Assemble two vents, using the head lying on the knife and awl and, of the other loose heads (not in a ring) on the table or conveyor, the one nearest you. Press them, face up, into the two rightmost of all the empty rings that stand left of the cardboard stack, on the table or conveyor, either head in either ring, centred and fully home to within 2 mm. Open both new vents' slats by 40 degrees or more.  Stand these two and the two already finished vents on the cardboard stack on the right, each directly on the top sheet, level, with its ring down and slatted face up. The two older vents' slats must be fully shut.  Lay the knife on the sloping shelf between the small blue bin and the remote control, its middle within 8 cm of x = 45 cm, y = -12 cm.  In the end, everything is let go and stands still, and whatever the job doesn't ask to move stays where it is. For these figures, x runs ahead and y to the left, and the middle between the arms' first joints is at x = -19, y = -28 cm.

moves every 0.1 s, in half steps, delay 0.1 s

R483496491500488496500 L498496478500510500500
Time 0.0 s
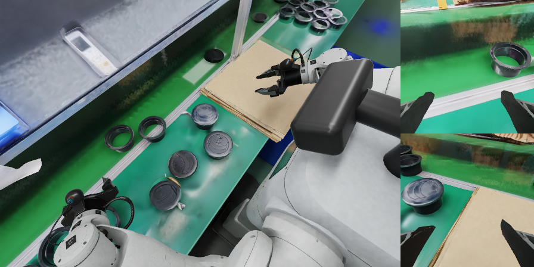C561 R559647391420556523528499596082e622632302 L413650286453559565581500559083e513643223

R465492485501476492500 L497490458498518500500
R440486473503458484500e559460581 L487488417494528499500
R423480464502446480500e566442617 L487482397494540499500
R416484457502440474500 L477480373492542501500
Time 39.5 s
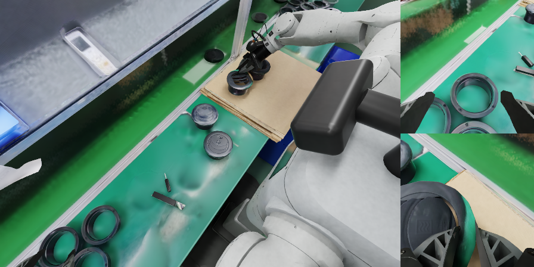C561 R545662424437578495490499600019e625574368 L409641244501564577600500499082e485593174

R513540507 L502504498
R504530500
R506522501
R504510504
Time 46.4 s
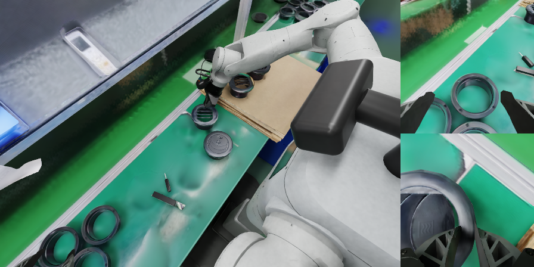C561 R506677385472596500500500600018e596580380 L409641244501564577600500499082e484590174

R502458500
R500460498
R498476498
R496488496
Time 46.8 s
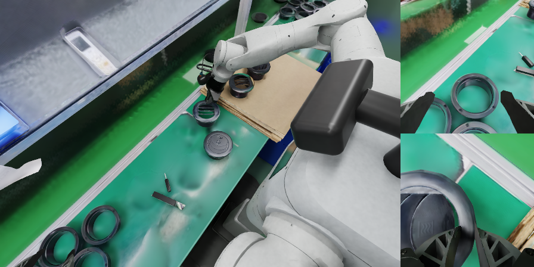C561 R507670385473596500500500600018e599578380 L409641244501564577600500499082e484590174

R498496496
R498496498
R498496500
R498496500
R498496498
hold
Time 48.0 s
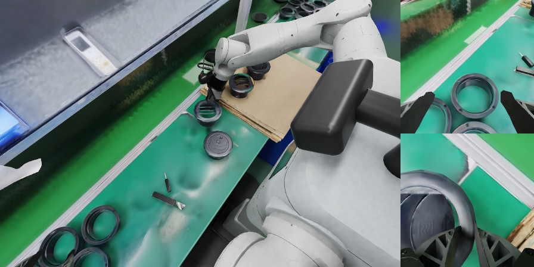C561 R509668384473596498493500600018e602577379 L409641244501564577600500499082e484590174

R595444478500442500490
R612450493500452500490
R619462506500466500490
R622482524500484500490
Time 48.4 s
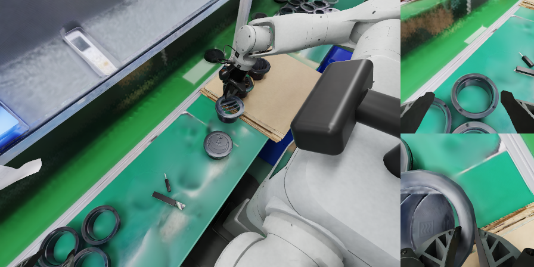C561 R530658382475596489458500591018e620574371 L409641244501564577600500499082e484590174

R619494534500498502490
R620502542500508502490
R620506546500512500490
R619510556500512498490e542486448
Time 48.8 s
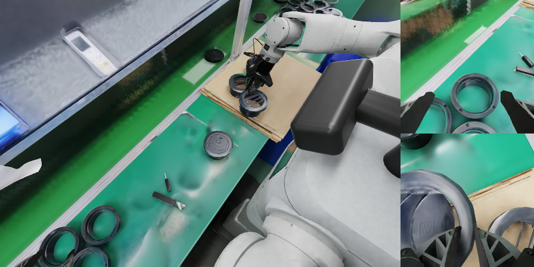C561 R554657389475596488456499590018e637577357 L409641244501564577600500499082e484590174

R616510565500512498490e527478464
R611510579500514498490
R606510588500514498490
R594510596500514498490
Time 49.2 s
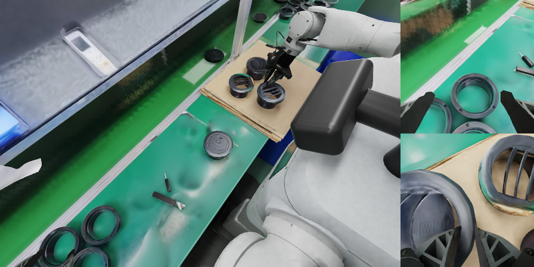C561 R579658405474596491465499594018e641575351 L409641244501564577600500499082e484590174

R587510601498512498490e473484536
R580512598498512498490e466482547
R584514595500512498490
R564520569500508498490
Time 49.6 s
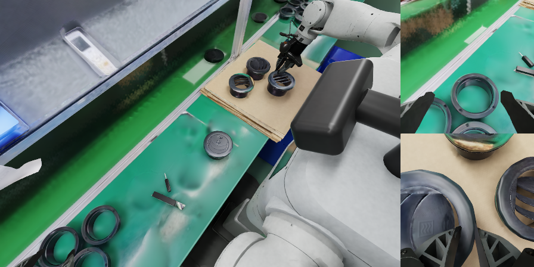C561 R593660423473596492471500596018e637574357 L409641244501564577600500499082e484590174

R546528546500508496490
R522534520
R510538505
R504530498
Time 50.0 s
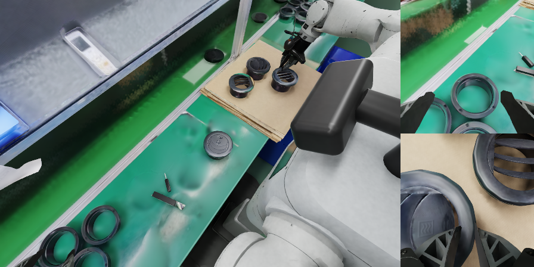C561 R600665431473596494475499597018e631574362 L409641244501564577600500499082e484590174

R504522498
R504512500
R504506498
hold
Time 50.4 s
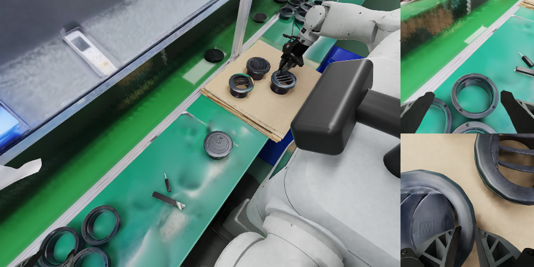C561 R600668431473596493475500597018e630575364 L409641244501564577600500499082e484590174

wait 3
R502502500500498500514
R502502500500498500512
R502502500500500500510
hold
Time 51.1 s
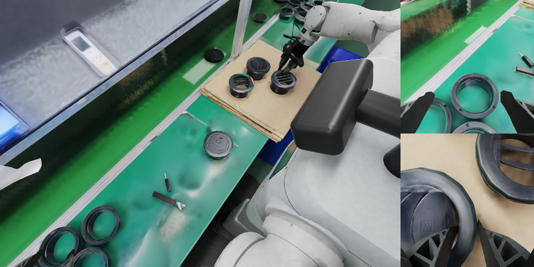C561 R600669431473596493474500597028e630575363 L409641244501564577600500499082e484590174

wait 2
R498474498
R498448496500502500500
R503452470
R511468441
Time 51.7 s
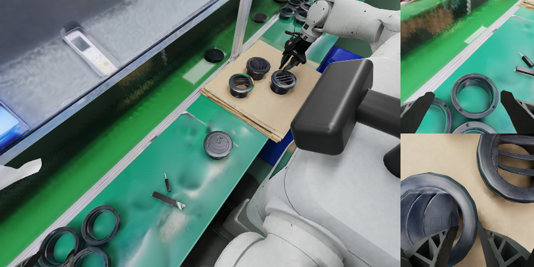C561 R601662429474596493476500597028e634574359 L409641244501564577600500499082e484590174

R516488430
R511500435
R506518457e518480472
R506530475e503482494
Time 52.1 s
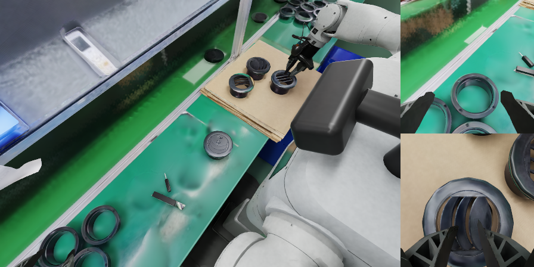C561 R603661418473596494476499597028e642572350 L409641244501564577600500499082e484590174

R503526488
R501520492
R498510496
R500506498
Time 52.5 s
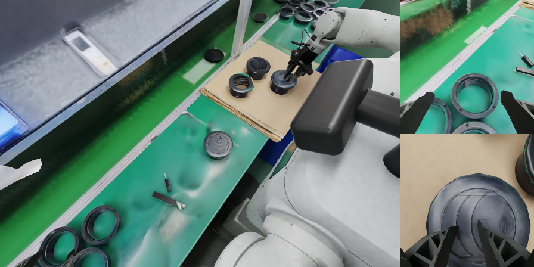C561 R604665415473596494475500597028e642570350 L409641244501564577600500499082e484590174

R502504498
R502504498
R502504498
R502504498
R500504498
R502504498
R500486496498502500500
R498468494
R470468476498514500500
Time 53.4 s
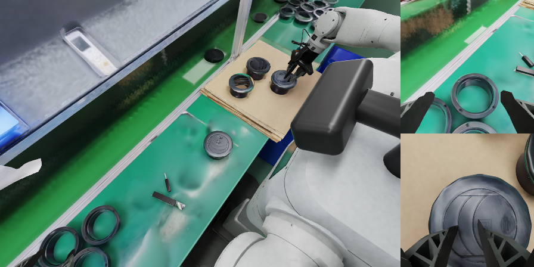C561 R604664415473596493476501597028e643570349 L409641244501564577600500499082e484590174

R444480456496524500500
R414492431492530505500
R403500420490538505500
R398506410490534505500e510488477
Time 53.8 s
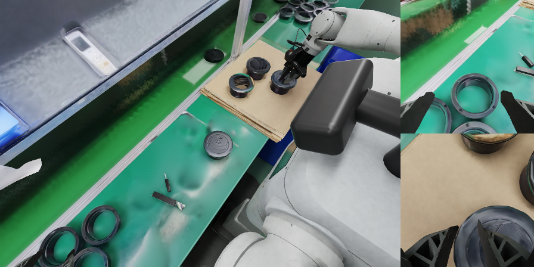C561 R592661405471596495497505600028e646569344 L409641244501564577600500499082e484590174

R398506410492530505500e507492485
R404508408492522505500
R400506408495518506500
R398504412498514504500
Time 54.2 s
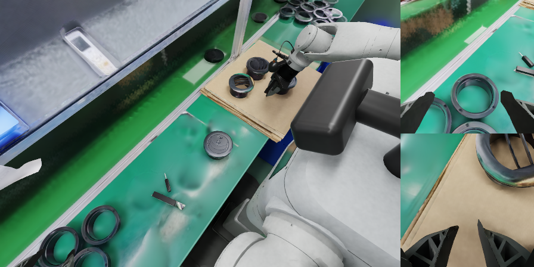C561 R571663388467594497519510598028e647570341 L409641244501564577600500499082e484590174

R396502410498508504500e488512525
R394502408500504500500e470508555
R404508408501502492500
R400506406501500486500
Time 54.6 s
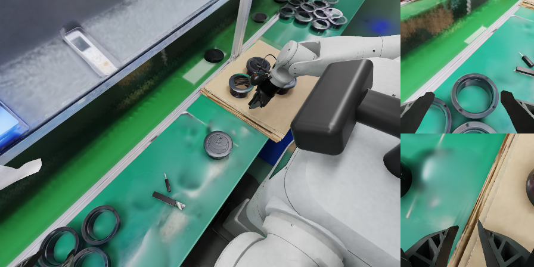C561 R551664371467594500528510595028e642573349 L409641244501564577600500499082e484590174

R398504408502498480500
R400504410504496472500e322506647
R400506406505496465500e278510635
R419506424504496472500e305512591
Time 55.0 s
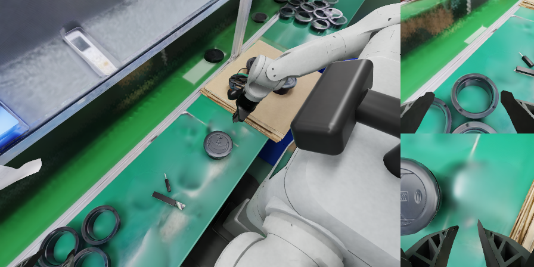C561 R533665355481598501531505595028e621576370 L409641244501564577600500499082e484590174

R441504445502496482500e355510546
R470502480501498494500
R490500499
hold
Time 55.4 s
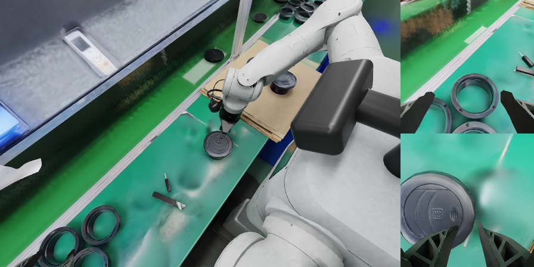C561 R523666346492600502529500596028e595578381 L409641244501564577600500499082e484590174

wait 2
R496522502
R494544504500498500500
R500546498
R502536498
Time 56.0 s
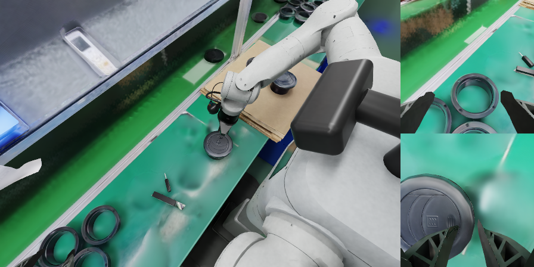C561 R522671347491600503529500596028e594579381 L409641244501564577600500499082e484590174

R502528498
R502526498
R502518498
R502510498
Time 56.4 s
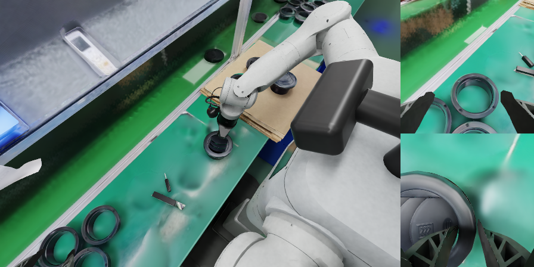C561 R522676347492600502529500596028e592581381 L409641244501564577600500499082e484590174

R502504498500498500472
R502502498500498500472
R502500498500500500483
R502500498500500500483
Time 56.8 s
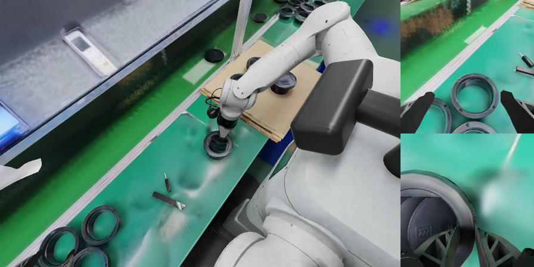C561 R522677347491600503528500596018e592581381 L409641244501564577600500499082e484590174

R502500498500500500483
R502484498
R502466498
R496458502
R494462502
R496478502
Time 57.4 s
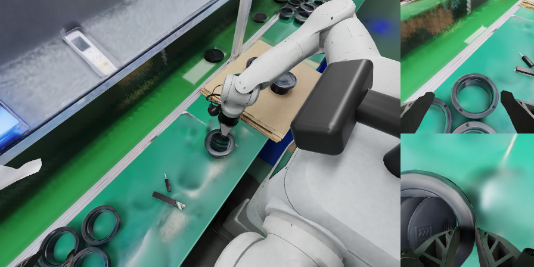C561 R523672346492600502528500596018e594580381 L409641244501564577600500499082e484590174

R496490502
R498496502
R498496502
hold
hold
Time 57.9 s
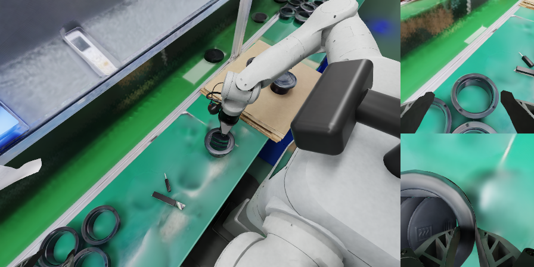C561 R523670347492600502528500596018e595579381 L409641244501564577600500499082e484590174

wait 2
R523494514500508500490
R549488530500518500490
R584482549500530500490
R605476561500538500490
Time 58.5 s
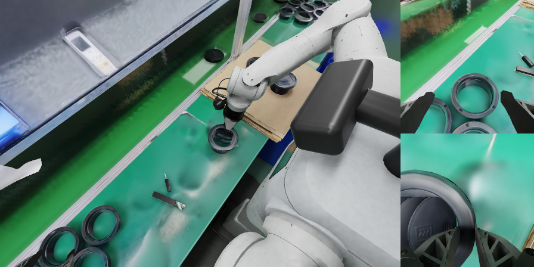C561 R530668351492600503537500593018e605577377 L409641244501564577600500499082e484590174

R614474569500544500490
R614476569500546500490
R616480569500554500490
R616484571500562500490
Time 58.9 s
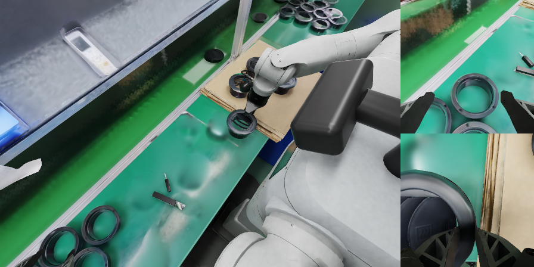C561 R553663365494600506564500577018e632574361 L409641244501564577600500499082e484590174

R614490571500568500490e563456412
R612496573502574500490e542446428
R616502571502574498490
R612502567500574498490
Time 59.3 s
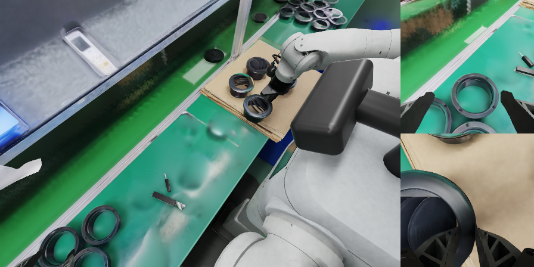C561 R576661379496600508593500537018e645568344 L409641244501564577600500499082e484590174

R589510553500560498490
R568518543500544498490e501480492
R536532519498522500490e495482508
R519538508500508498490
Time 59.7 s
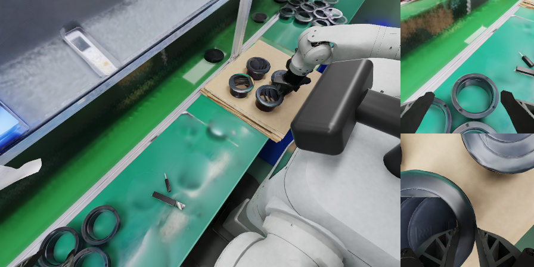C561 R591664389500600509600501500018e648565338 L409641244501564577600500499082e484590174

R506532498
R504522500
R502512502
R502506502
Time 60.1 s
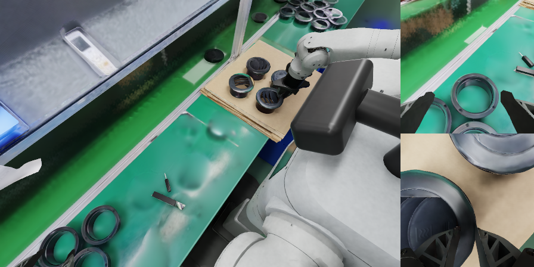C561 R593668389500600508600500498018e647565340 L409641244501564577600500499082e484590174

R502504502
R502504502
R502504502
R502504502
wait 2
R502504502500500500514
R502504502500500500512
R502502502500500500510
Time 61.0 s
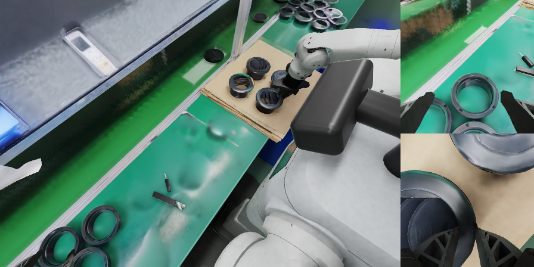C561 R593669389500600508600500498024e647565340 L409641244501564577600500499082e484590174

hold
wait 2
R498474498500498500500
R496448498500496500500
R464452501
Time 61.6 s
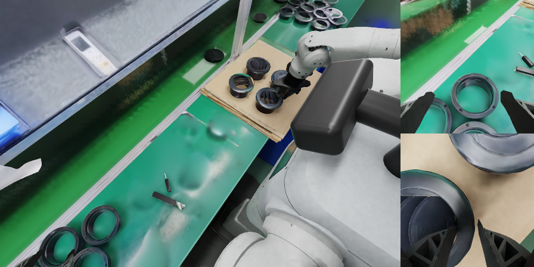C561 R593664389500600507600500499029e647565341 L409641244501564577600500499082e484590174

R434468503502498502500
R420488501
R426498502e469506557
R452516498e474502544
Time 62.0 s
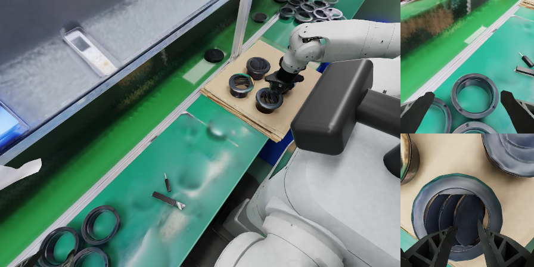C561 R581661389500600508600500500029e645566345 L409641244501564577600500499082e484590174

R480530498
R496528500
R498520498
R500508500
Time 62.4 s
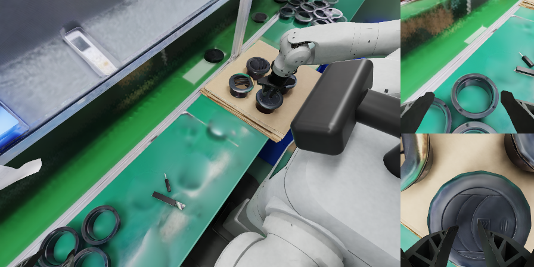C561 R576665389499600508600501500029e641567351 L409641244501564577600500499082e484590174

R500506500
R502506498
R502504498
R502504498
R502504498
R502504498
R502504498
R500484498
R498464496500498498500
R458462483502488500500
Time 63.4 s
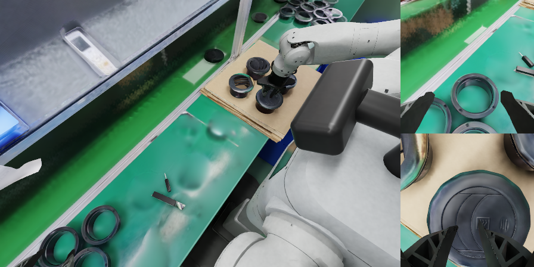C561 R576664389500600508600500500030e640567352 L409641244501564577600500499082e484590174

R423476468500478502500
R391490449498468504500
R379496442500466504500
R374500436500464504500
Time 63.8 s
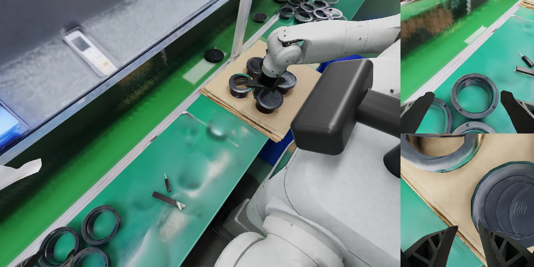C561 R560660381499600508599500517030e634570359 L409641244501564577600500499082e484590174

R374502436502462504500
R378504432504462504505
R380506428504462506505
R385510423506464505500
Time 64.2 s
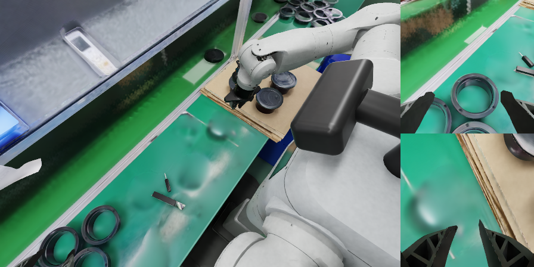C561 R535662368494599509591502542032e615579373 L409641244501564577600500499082e484590174

R391514421509464507500e386568528
R396518412511464507500e385572514
R398522406509466509500
R400522406511466509500
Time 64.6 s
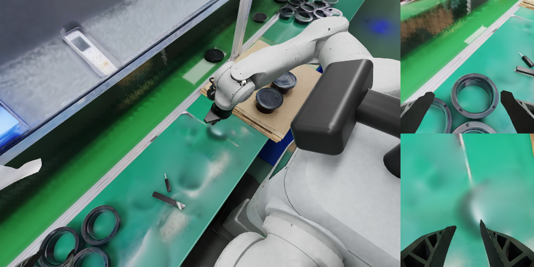C561 R509665349484598514574503567034e588592378 L409641244501564577600500499082e484590174

R406522407511468509500
R411522399511470511500
R417522397513472513500e377520464
R428522388513476513500e380514454
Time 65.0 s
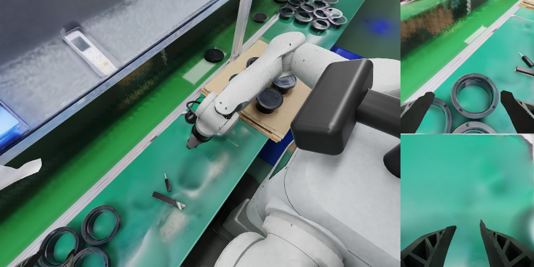C561 R492669332473595517560502580034e566600374 L409641244501564577600500499082e484590174

R431518389513480515500
R440518381511482517500
R446520378512486519500
R450522376510486519500e408516407
